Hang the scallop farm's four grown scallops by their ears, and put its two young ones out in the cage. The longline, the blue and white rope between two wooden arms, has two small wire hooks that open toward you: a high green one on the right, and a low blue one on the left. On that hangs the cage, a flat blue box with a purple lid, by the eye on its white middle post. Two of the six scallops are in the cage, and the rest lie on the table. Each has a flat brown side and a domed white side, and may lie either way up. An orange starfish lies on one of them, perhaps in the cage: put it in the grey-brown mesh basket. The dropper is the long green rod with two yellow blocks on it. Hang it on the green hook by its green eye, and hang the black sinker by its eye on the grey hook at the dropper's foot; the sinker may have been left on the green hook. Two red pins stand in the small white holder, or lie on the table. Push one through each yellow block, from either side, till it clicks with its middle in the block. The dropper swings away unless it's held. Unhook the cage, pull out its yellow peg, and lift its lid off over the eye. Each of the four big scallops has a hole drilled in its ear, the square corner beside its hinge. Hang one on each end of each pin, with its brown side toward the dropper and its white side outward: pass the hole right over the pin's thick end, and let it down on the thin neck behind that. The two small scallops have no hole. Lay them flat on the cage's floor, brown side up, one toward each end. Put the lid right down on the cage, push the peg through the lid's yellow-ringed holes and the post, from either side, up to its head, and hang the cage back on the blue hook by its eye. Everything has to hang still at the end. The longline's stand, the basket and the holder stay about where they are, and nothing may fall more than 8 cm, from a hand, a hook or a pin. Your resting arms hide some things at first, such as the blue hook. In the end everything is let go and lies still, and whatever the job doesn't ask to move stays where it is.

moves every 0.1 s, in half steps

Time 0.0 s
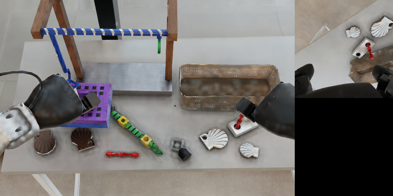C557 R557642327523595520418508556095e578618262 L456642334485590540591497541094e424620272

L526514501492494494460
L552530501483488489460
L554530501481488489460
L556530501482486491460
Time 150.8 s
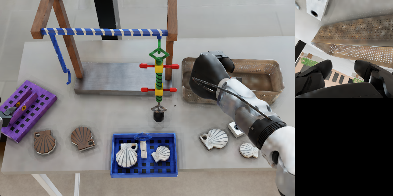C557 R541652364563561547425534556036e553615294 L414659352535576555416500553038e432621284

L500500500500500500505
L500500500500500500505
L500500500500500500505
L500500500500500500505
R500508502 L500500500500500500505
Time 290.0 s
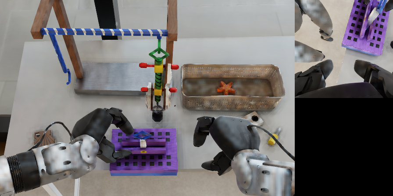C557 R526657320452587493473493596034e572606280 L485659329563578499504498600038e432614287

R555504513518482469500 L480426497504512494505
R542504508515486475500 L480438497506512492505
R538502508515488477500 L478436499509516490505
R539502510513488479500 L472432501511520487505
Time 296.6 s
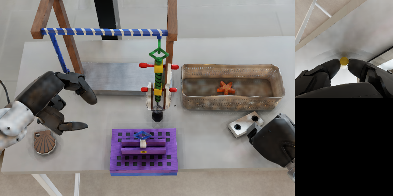C557 R568673336535582545422499563011e570617279 L469631330572569494526482595038e422598273

R500500500500500500493 L500500500500500500505
L500500500500500500505
L500500500500500500505
L500500500500500500505
L500500500500500500505
R498486498 L510528502494500498505
R498474498 L520558503488502499505
R496464498502498498493 L524580503484502499505
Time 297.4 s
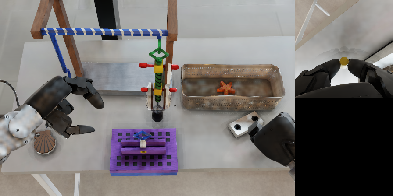C557 R568671336535582545423499564011e571615278 L473637330573567489527486595038e422601275

R496476500 L510558503490500502505
R484478493504492498493 L510556503490498502505
R475476489506488498493 L514564503490500500505
R467470486508486498493 L520582503486500501505
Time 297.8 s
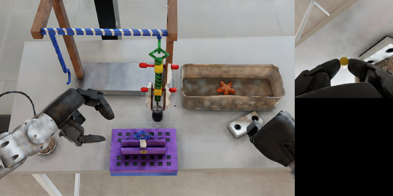C557 R566667334534581548420498560011e573612277 L476648330574566484527493596038e425608280

R476480491506488498493 L508556504492500502505
R459486482510482498493 L508552504492500502505
R442490471514476497493 L512558501492502500505
R440490469514476497493 L512560501492502500505
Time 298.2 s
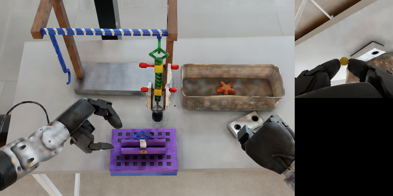C557 R559665331530578555415496552011e574611276 L479658331574564481527498596038e428614283

R438492465516474497493 L504546502496502502505
R434492463518472497493 L500538500496502502505
R434494463516472497493 L502532496498502502505
R430492463516472497493 L502526496498502502505
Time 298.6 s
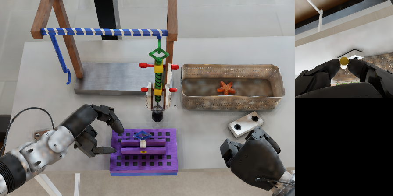C557 R549664325523572566408493539011e574613276 L479664331574564480526500597038e430618284

R428494460516470497493 L500520496500502502505
R434496461514472497493 L500516498500502502505
R430496463516472497493 L502512496500502502505
R424496464516470497493e488526505 L502508496500502502505
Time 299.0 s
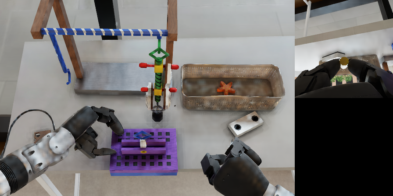C557 R539663320515566574404493526011e572615277 L479665331574564480526500597038e431619284

R434496467514472499493e490524502 L502506494500502502505
R433492473516472499493 L502506494498502500505
R423490482520468499493 L502506494498502500505
R435494481516472499493 L502506494498502500505
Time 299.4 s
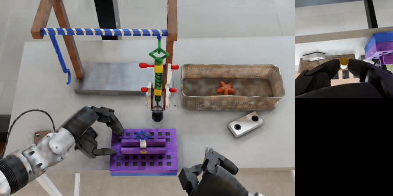C557 R525663316501558581400492507011e568620279 L479665331574564481526499597038e431619284

R439492485516472497493 L502506494498502502505
R429492485518470497493e481518511 L502506496498502502505
R437494485514472497493e484516507 L502506496498502502505
R439494487516474497493 L502504496498502500505
